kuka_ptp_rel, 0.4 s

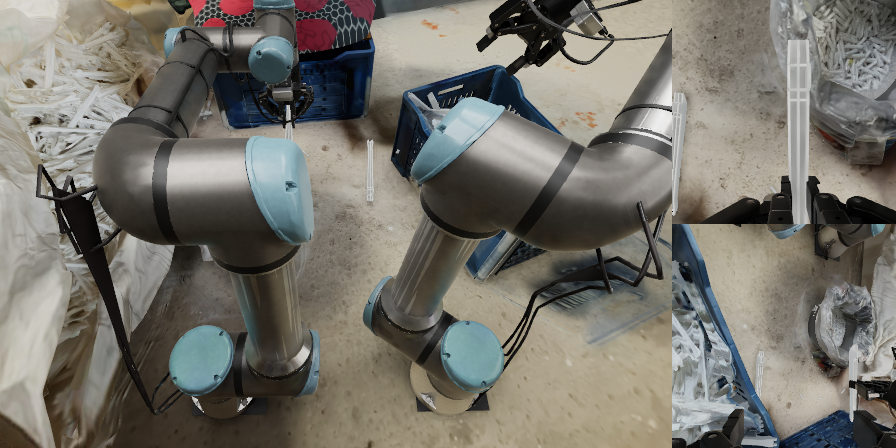R joints 52 -83 64 -48 -63 -44, 490 -302 457, 0 58 -82, 0 82 58, 88. L joints -89 -102 -91 -77 90 -1, 570 111 225, 0 -1 -100, -4 100 -1, 15. Camera -172 16 934, 53 -2 -85, -2 -100 1

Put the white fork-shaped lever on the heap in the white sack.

R: GRIP(87.4)
L: PTP_REL {A1 6.10, A2 0.85, A3 4.93, A4 -5.98, A5 0.04, A6 5.09}
L: GRIP(0.0)
